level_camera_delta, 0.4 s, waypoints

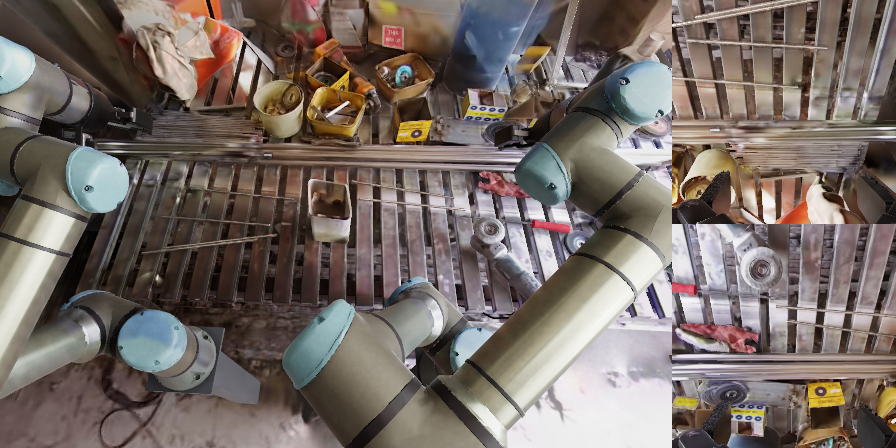R 383 588 510, 3 88 48, -100 0 5, 87. L -414 587 549, 1 87 49, -100 0 4, 87. Camera 1014, 1 87 49, 100 -1 0

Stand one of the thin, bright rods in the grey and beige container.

L516528510491514510459
